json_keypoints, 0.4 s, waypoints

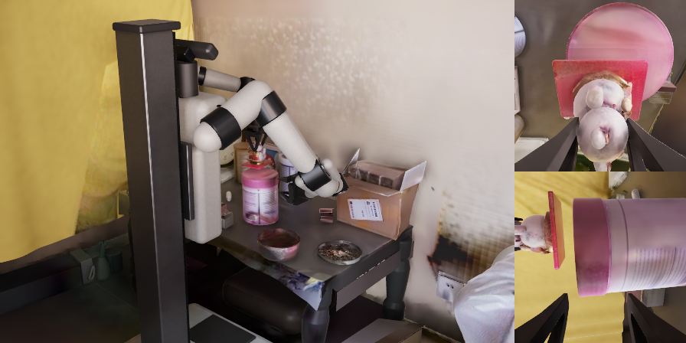R 442 23 163, 9 99 -13, 0 -13 -99, 48. L 473 162 269, 0 0 -100, -98 -17 1, 38. Camera -1063 -1122 905, 72 60 -34, 64 -77 0
{"right": {"points": [431.1, -95.6, 178.7, 442.1, 27.3, 196.3, 442.0, 18.3, 129.1]}, "left": {"points": [473.6, 162.7, 389.0, 444.5, 157.2, 269.1, 501.5, 167.2, 268.8]}}

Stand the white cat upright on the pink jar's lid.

{"right": {"points": [430.9, -95.7, 178.7, 442.2, 27.2, 196.2, 442.0, 18.2, 129.2]}, "left": {"points": [459.9, 143.2, 390.0, 450.4, 141.7, 269.9, 470.1, 145.0, 270.0]}}
